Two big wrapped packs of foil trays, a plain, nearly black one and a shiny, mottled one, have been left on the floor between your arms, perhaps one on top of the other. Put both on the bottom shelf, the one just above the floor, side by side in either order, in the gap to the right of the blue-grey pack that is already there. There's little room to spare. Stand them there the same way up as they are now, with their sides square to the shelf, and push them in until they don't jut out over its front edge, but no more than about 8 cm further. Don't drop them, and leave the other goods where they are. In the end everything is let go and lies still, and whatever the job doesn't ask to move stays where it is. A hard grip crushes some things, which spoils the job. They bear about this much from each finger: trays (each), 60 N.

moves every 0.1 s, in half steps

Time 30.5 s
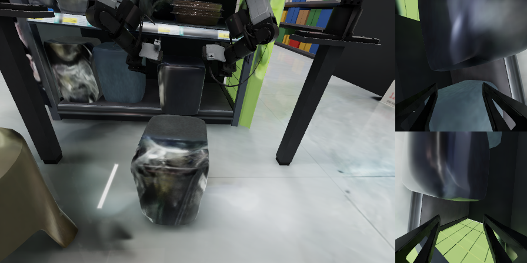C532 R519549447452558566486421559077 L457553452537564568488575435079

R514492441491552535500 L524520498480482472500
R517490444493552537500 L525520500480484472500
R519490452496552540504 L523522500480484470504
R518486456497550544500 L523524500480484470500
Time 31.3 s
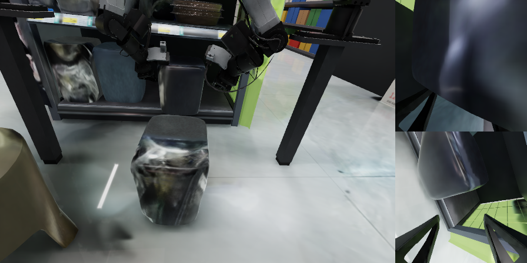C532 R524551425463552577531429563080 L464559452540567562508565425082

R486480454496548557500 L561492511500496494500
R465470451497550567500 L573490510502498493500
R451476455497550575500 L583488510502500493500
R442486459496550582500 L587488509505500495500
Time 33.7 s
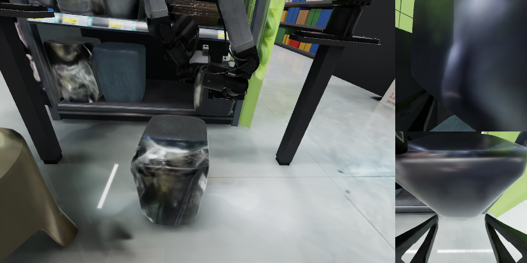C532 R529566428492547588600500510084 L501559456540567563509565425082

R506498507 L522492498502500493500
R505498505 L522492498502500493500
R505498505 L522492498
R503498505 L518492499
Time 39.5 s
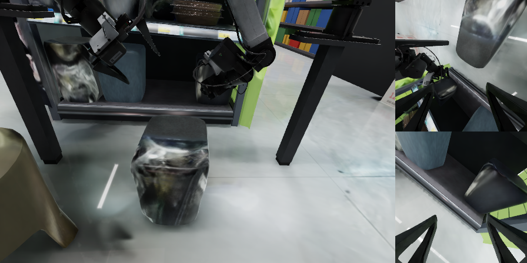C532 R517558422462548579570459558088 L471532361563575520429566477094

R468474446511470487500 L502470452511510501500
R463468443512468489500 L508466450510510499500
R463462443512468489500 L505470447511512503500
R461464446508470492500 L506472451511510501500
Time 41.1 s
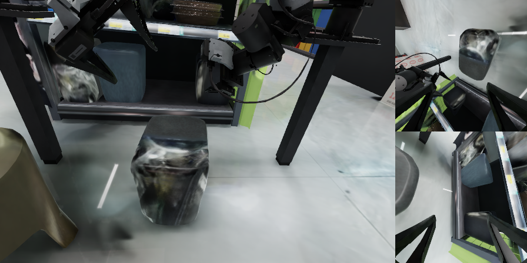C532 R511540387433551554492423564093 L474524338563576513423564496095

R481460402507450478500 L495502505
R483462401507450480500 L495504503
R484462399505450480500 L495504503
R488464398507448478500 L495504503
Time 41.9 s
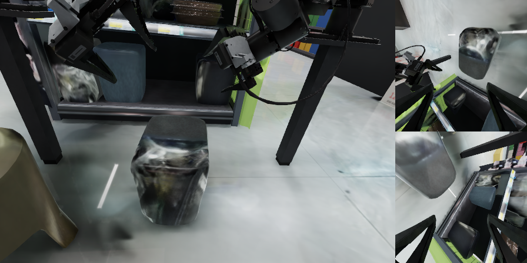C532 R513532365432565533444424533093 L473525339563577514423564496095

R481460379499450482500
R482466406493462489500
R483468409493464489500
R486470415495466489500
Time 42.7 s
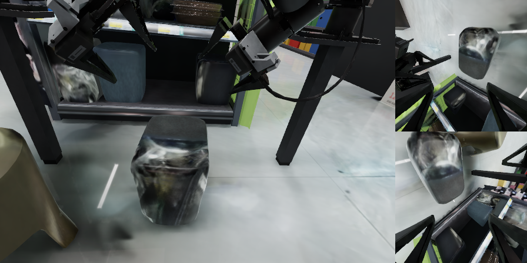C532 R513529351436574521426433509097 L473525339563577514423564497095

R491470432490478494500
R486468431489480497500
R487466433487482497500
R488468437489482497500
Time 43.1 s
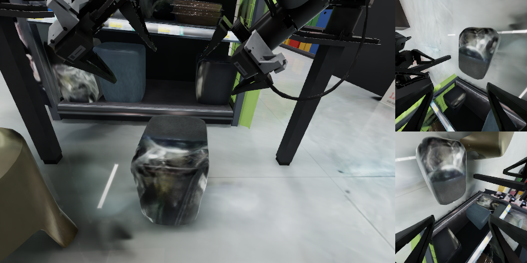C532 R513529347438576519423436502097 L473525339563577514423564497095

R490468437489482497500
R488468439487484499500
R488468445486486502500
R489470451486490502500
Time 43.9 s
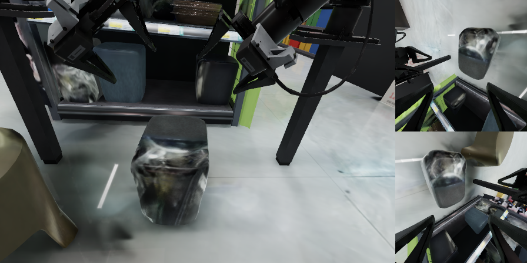C532 R512526342438577513422437499097 L473525339563577513423564497095

R494486477490496501500
R499496490
R499498496
hold
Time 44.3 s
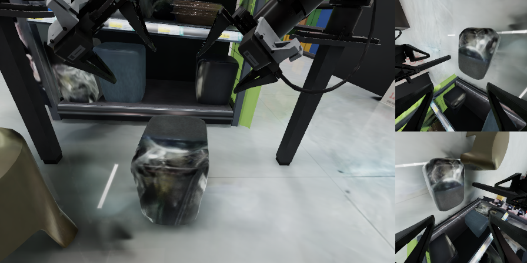C532 R512525339438578510422438500097 L473525339563577513423564497095

hold
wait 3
R498526515501510504500 L500526515500492498500
R495554528500520506500 L501554529499484496500
R499566537503524503500 L495566536500482500500
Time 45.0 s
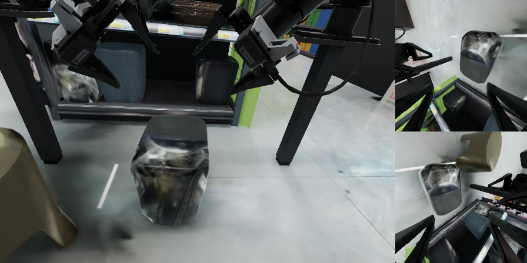C532 R510527338435576508424435504097 L474528338565575512425566493095

R512590557508528498500 L489580552505476503500
R507590558505532503500 L497578552501474498500
R507580558505530503500 L498568548503476497500
R506584564505532503500 L495574551504476499500
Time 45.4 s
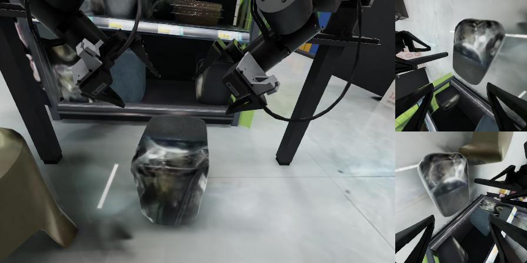C532 R510538342435575515426434512097 L474539343565574517427567486095

R501584560503532505500 L498576548503474495500
R504580557505528503500 L497570544503476497500
R506584556505528503500 L502572539503478497500
R503586551503526505500 L514570531500480492500
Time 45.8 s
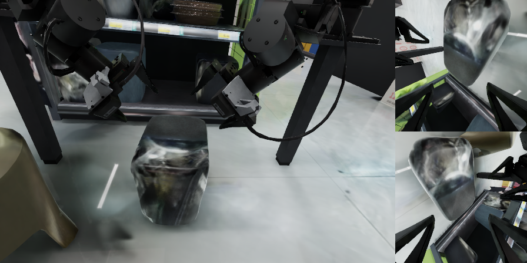C532 R509549345435573520429432520097 L473551348564573522429568480095

R504578548505524503500 L515564527500482494500
R511584551506520500500 L505572528501484498500
R507584544504518501500 L510572522501486496500
R509582541506516500500 L509570518501488496500
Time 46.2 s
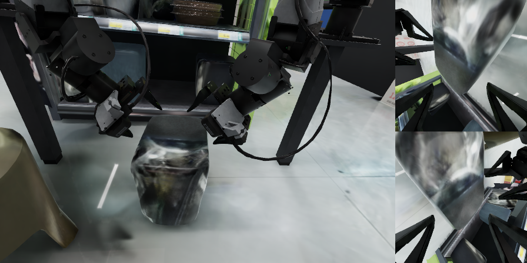C532 R508561347435573523432431525097 L474562350564572525431569477095

R510574541508514498500 L508562516504488499500
R507562535506512500500 L513550511503490497500
R507548533506510500500 L515536509501492496500
R505538534508510498500 L515528511501492498500
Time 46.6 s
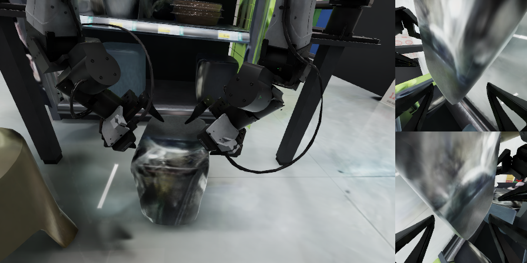C532 R507568347435573524432431526097 L475569350564572525432569476095

R500532533508510498500 L519522510502492500500
R500528533508508498500 L520516507502492500500
R506526538509508496500 L517512508504494499500
R504524538509508496500 L513512511504494501500
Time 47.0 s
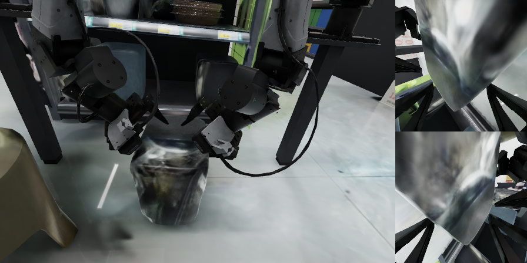C532 R505569346435572524433431527097 L478570349565572526433570475095

R499520535509508496500 L516510513504494501500
R494518534510508498500 L518508512504494501500
R492516533508508498500 L521504509
R492516533506508500500 L523502509
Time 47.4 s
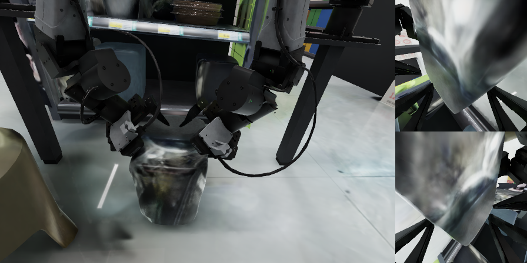C532 R504569346437573525431432526097 L479571350563573527431568476095

R494514534506508500500 L522500507501496496500
R494514534507508502500 L522500507501496496500
R496514534507510502500 L520500507501496496500
R496514534507510502500 L520498507500496494500
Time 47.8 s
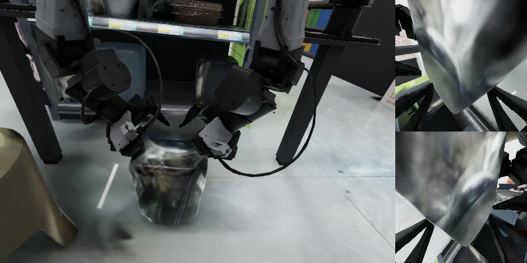C532 R504570346437574524431433525097 L479571350562573527431568476095

R496514534507510502500 L520500507500494494500
R496510532505510503500 L520498507500494494500
R496504526505508505500 L520498505500494494500
R497502521505506505500 L517496504500496494500
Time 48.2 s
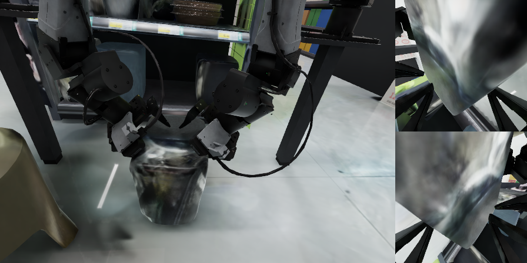C532 R504571348438574526431433526097 L479572350562574527430567476096

R497500521505506505500 L517494502500496494500
R496498517505506505500 L517492502500496494500
R496498517505506505500 L517492502500496494500
R496498517505506503500 L516492500500496494500
R496496516505506503500 L516492500500496494500
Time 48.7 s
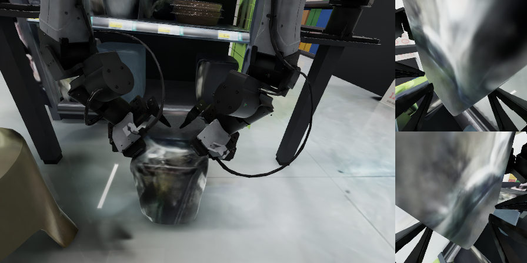C532 R504572348438574526431433526097 L479572351562574527430567476096

R495496514503506503500 L516492500500496494500
R495496514503506503500 L515490500500496494500
R495496514503504503500 L515490500499496494500
R495496512503504503500 L515490500498496492500
R495496512503504503500 L515490500498496492500
R495494512503504503500 L514490498500496494500
R494494510503504503500 L514490498500498494500
R494494510503504503500 L514490498498498492500
R494494510503504503500 L514490498499498494500
R494494510503504503500 L514490498499498494500
R494494510503504503500 L514490498499496494500
R494494510503504503500 L514490498499496494500
R494494510503504505500 L514490498499496494500
R494494501501502504500 L514490498499498494500
R493496496499500502500 L516490498499500494500
R493494496 L516490498499500494500
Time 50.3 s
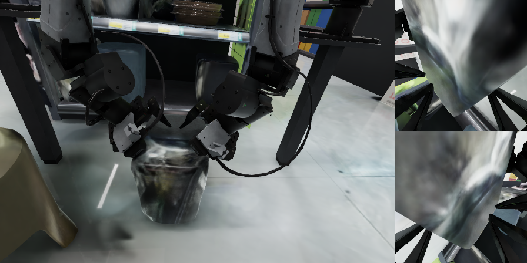C532 R504572349438574527431433526097 L479572351562574528430567476096

R493494496 L515490496499498494500
R491494496 L515490496498498492500
R491494496 L516490498498498492500
R491494496 L516490498498498492500
R493494496 L516490498498498492500
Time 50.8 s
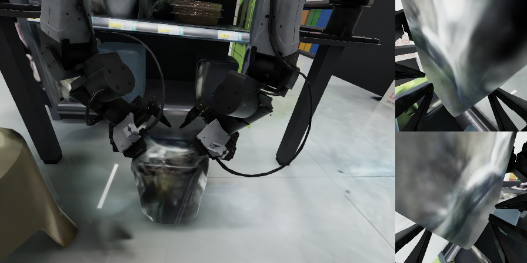C532 R504572349438574527431433526097 L479572351562574528430568477096

R491494496 L516490498498498492500
R491494496 L516490498499498494500
R491490496 L516486498499496494500
R493488496 L516482498498496492500
R486476503 L517472504498496492500
R483466513499500504500 L518460512498494492500
R477462539 L511458536499490494500
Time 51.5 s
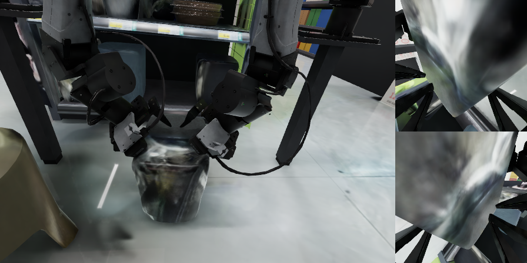C532 R504572352439574528430433526097 L479572353561574529430567476096

R472458559 L506454554498488492500
R466458562500498506500 L500456564498490492500
R468462552497492505500 L499458562498494492500
R467464531495488505500 L500464549497498495500
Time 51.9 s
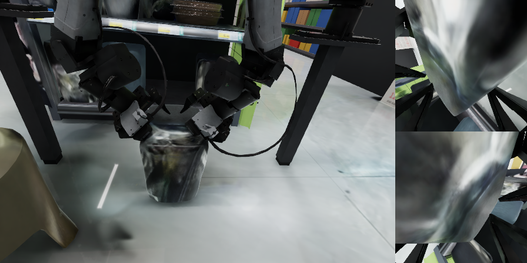C532 R503571369440573534432432528098 L477571366559573535434568470096

R470468518493486504500 L498468540
R471470507493486504500 L499472527497506497500
R470474497491486504500 L499476521497508497500
R471474491489486505500 L497480513498508499500
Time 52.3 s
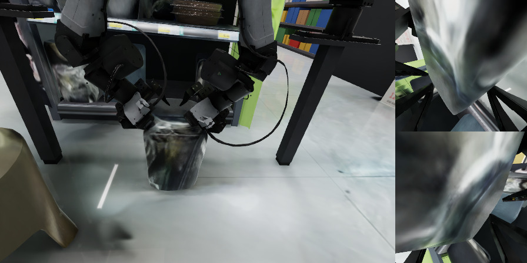C532 R502570378441573536432432526098 L476569374559572536435569468096

R472476478487486505500 L497484505496508499500
R473476474487486507500 L496486499496508499500
R474478472487486507500 L495488497496508499500
R472478472487486507500 L493490498496508499500
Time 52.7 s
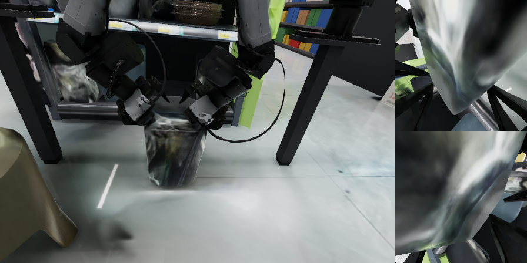C532 R501570381441572536431432525098 L476568377560572536436570468096

R473480474487486507500 L494492500496508499500
R475480473485486508500 L494494500496508499500
R475480473485488508500 L493494498496508501500
R477482467485486506500 L494492491496508501500
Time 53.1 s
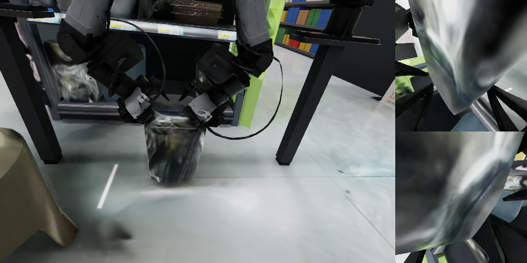C532 R501569384441572536432432525098 L475568380560571537436570469096

R477484460485486506500 L496492485494508500500
R478484456485486506500 L496492483494508500500
R478482456485486508500 L497492482494508500500
R478482456485488508500 L496492483494508500500
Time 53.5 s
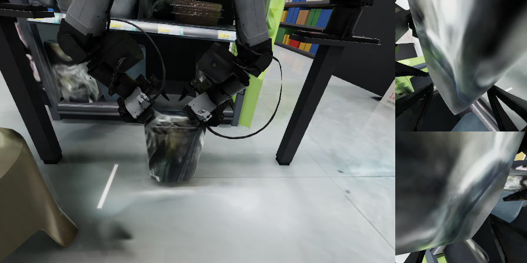C532 R500569384441572536432432525098 L475568380560571536436570469096

R478482456485488506500 L496492483494508500500
R481486459487488505500 L498494484496506501500
R481484466489490505500 L499494488
R483482473493494506500 L502494491
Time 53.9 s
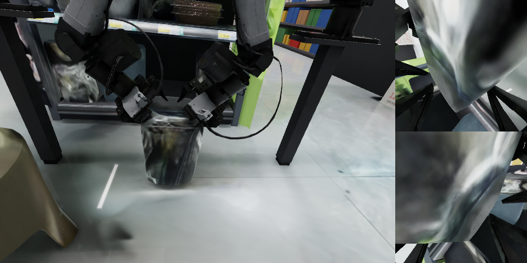C532 R499569381439573530431432526098 L474568379560573534435569468096

R487484481497496505500 L505492495
R490488492 L509490494
R494492500 L511490495
R497494503 L513488495
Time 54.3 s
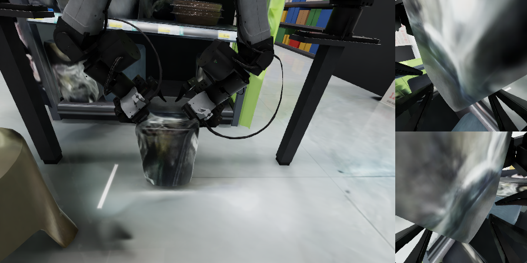C532 R498568379438573528432432526098 L473568379559573534433568469096

R497496505 L514488497
R497496505 L512490497
R497496503 L512492499
R495496503 L510494499
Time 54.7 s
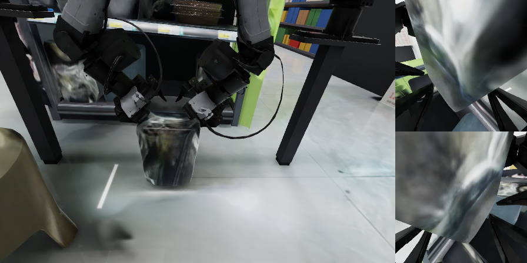C532 R499568379438573528431432526098 L473568379559573533433568469096

R495496503 L510494499
R495496503 L508494500
R494496501 L508496500
R494496501 L508496500
R494496501 L508496500
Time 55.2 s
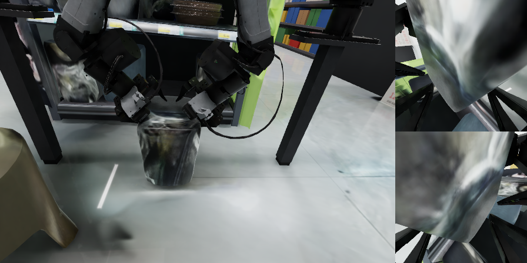C532 R499568379438573529431432526098 L473568379559573533433568469096

R494496500 L508496500
R494496500 L506496500
R494496500 L506496500
R494496500 L506496500
R493496498 L506496500
R493496498 L506496500
R493496498 L506496500
R493496498 L506498500
R493496498 L506498500
R493496498 L506498500
R488486511 L508486515
R482474525 L511476528
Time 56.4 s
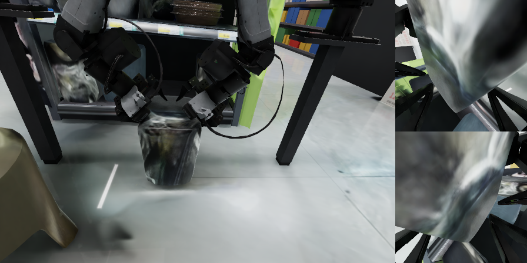C532 R499567380438573529431432525098 L474567379560573533433568470096

R476456541 L508458546
R467444556 L505448559
R458430562497496503500 L498436566499500496500
R456422561495494505500 L497428567497502495500
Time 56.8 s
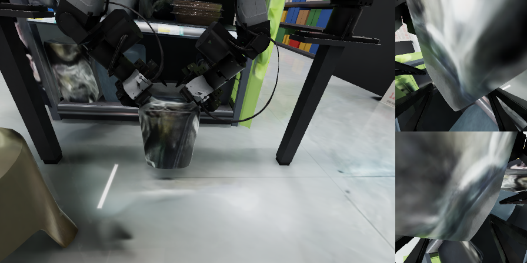C532 R497559391441573533432432527098 L471558390557573537434568468096

R456420563493492506500 L493426570496502493500
R459424564494492508500 L493428570496504491500
R466442552494490508500 L497448552496506491500
R473462532494488508500 L502468532494508491500
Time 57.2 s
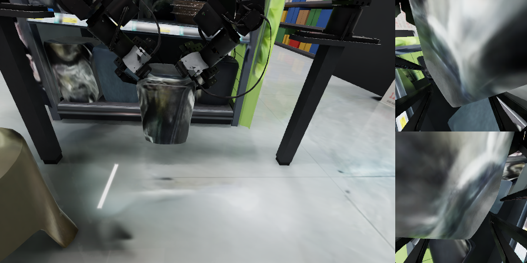C532 R494548406441571538434430529098 L467547405556571544438570465096

R478478512491486506500 L507484513492512494500
R480486501489486507500 L509492502490514494500
R482490492489486505500 L509496494490514494500
R482492492489486507495 L506500492488512495500
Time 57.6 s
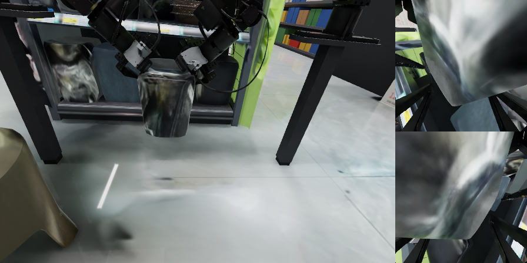C532 R494545410441570539435429528097 L467544410556569545439571466096

R483494490489488507495 L506502490488512495500
R484494494489488507500 L506504492488512495500
R484494494489488507500 L506506490488512495500
R484494494489488507500 L504506491488510495500
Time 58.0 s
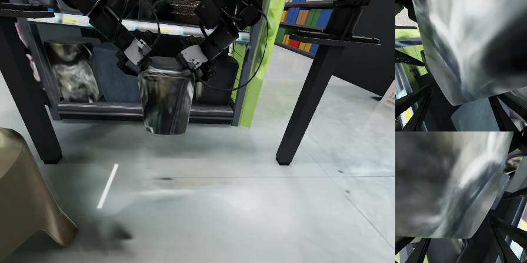C532 R494545413440570540436429529095 L466543413556569546440572465096

R485496491489488505500 L505506488488510495500
R484498486489486505500 L506508482488512495500
R484500479489486505500 L507510478487512497500
R485502475489486505500 L506512474487514497500
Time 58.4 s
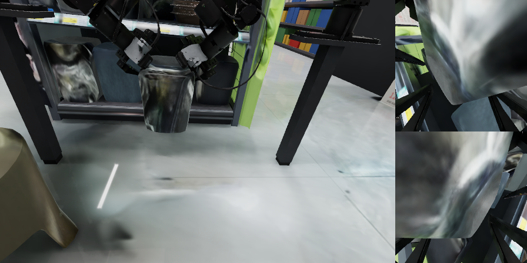C532 R494544414440569541437428529095 L466543414557568547441573465096

R485502475489486505500 L508512473487514497500
R485502475489486505500 L508512473487514497500
R485502475489486505500 L508512473487514497500
R486502477488486503500 L506512474487512497500
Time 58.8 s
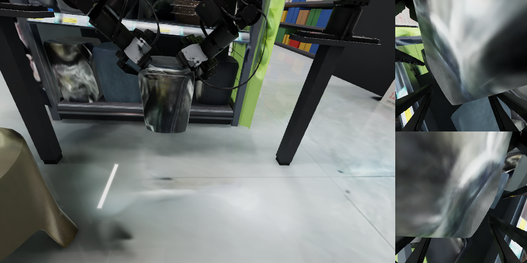C532 R493544414440569540437428529095 L466543414557568546441573465096

R486502479488488503500 L506512476489512497500
R484502479488488503500 L506512476489512499500
R486502479491488504500 L506512476489510499500
R486502479491488504500 L506512476489510499500
R486502479490488502500 L506512476489510499500
R486502479490488502500 L507512478489510499500
R486502479490488502500 L506512476489510499500
R486502479490488502500 L508512475489510499500
R486502479490488502500 L506512476489510499500
R486502479490488502500 L507512478489510499500
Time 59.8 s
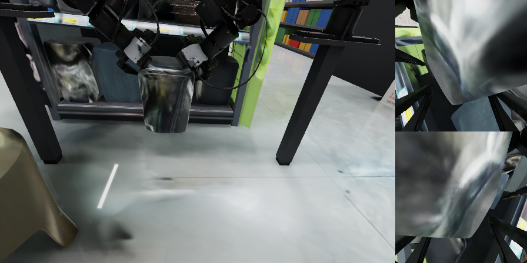C532 R493544414440569540437428529095 L466543414557568546441573465096

R479508497491492504487 L507520494489506497485
R473514517491496506487 L507526513490502494485
R468514537492500510492 L508530533492498494491
R462516545493500512500 L510536541490500494500
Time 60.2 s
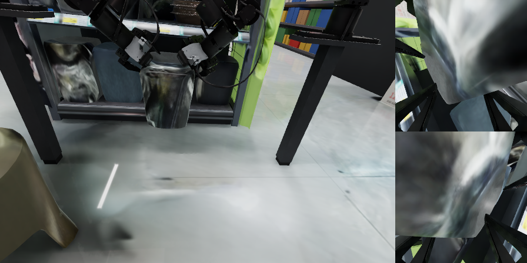C532 R494544421442568544439428532083 L464543420555567550445574463083

R462530547492500510500 L510546547490498494500
R465540548492502510500 L509552549490496494500
R468558537490506509500 L508570539490494492500
R473572530490508509500 L506580531490490492500
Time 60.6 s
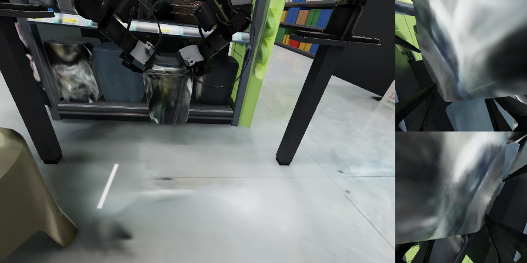C532 R494548434445566552444425536082 L462548432550565557450576458083

R477568533488514511500 L503576534489486490500
R481558540487518514500 L496566542487480489500
R483542548487520514500 L492548548487478489500
R480532544486518516500 L489546544487478489500
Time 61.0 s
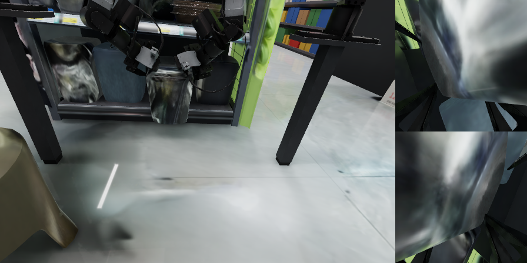C532 R495552445452563561453423543082 L461551443545561565461579453082

R478534518485508512500 L493548520486488495500
R477536506482502511500 L493550512485494498500
R474538496482496511500 L491554504483498498500
R474540496482494511500 L493554504484500500500
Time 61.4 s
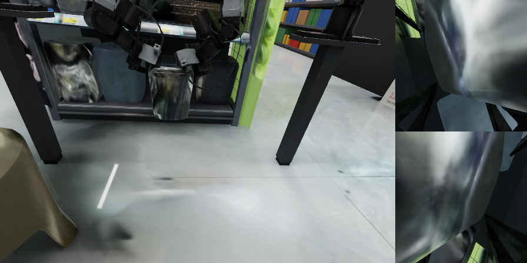C532 R496551452456561566461421547082 L460550450542559569470581449082

R474540496482492509500 L492554502484502502500
R475542490483490506500 L496556491485504504500
R474542486483488506500 L497558486483506504500
R473542484485488504500 L496558483483508506500
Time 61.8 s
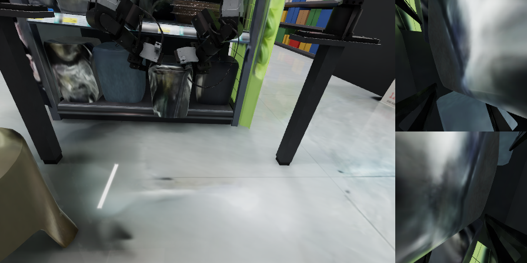C532 R496551456457560567465420549082 L459550454541558571475582448082

R474542486485488504500 L496558483483508506500
R474542486485486504500 L497558482483510506500
R473542484485486504500 L497558480483512506500
R474544478485484504500 L499558473484512508500
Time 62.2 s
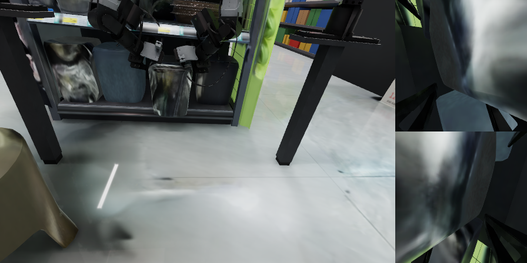C532 R496550459458559568468420550082 L458550458539557572477582447082

R476546469484482502500 L501558465484514508500
R476548465484482502500 L502560460484516508500
R476548463484482502500 L502560460484516508500
R476548463484482502500 L502560460484516508500
R476548463484482502500 L502560458484516508500
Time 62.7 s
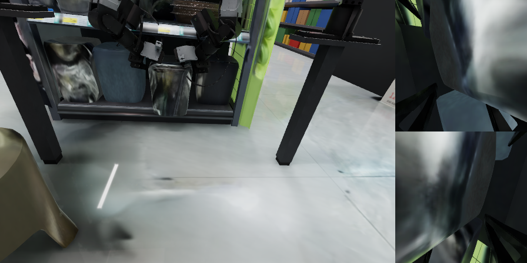C532 R496551460458559569468419550082 L458550458539557572477582447082

R476544463484480502500 L502558460483514506500
R476544463484480502500 L502558460483514506500
R476544463484480502500 L502558460483514506500
R476544463484482502500 L502558460483514506500
R476544463484482502500 L502558460483514506500
R476544463484480502500 L502558458483516506500
R476544463484480502500 L502558460483514506500
R500500500500500500500 L500500500500500500500
hold
L500504498
R499506494 L501506496
